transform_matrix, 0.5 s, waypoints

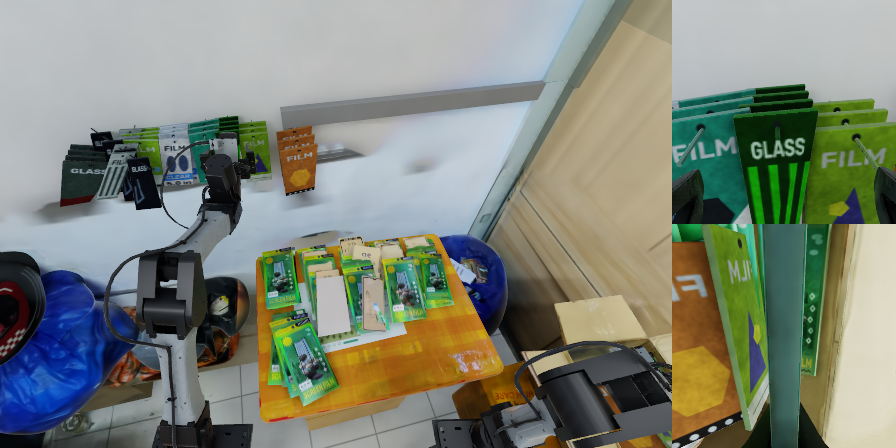R 54 -684 94, 8 -68 -73, 7 -72 69, 8. L 652 303 295, 99 17 1, 17 -98 -6, 88. Camera -84 39 869, 63 -3 -77, -2 -100 2
right matrix: 0.994 0.069 0.079 0.054 0.104 -0.725 -0.681 -0.684 0.010 0.686 -0.728 0.094; gripper: 0.008
left matrix: 0.001 0.165 0.986 0.652 -0.062 -0.984 0.165 0.303 0.998 -0.062 0.009 0.295; gripper: 0.088

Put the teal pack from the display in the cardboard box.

right matrix: 0.995 0.076 0.061 0.050 0.098 -0.742 -0.663 -0.681 -0.005 0.666 -0.746 0.073; gripper: 0.002
left matrix: 0.043 0.199 0.979 0.674 -0.084 -0.976 0.202 0.314 0.996 -0.091 -0.025 0.275; gripper: 0.087
